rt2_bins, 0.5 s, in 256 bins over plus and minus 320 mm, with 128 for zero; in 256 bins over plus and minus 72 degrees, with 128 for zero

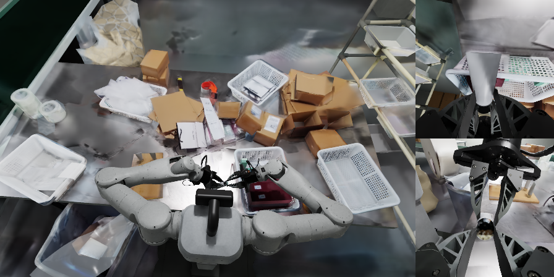R 276 -77 204, -16 86 -48, 98 20 4, 25. L 271 -49 196, 0 -75 -66, 98 12 -13, 27. Camera -164 21 1305, 54 2 -84, 7 -100 2

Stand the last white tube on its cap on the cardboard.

0 128 128 128 126 139 122 255 128 128 128 127 128 128 255
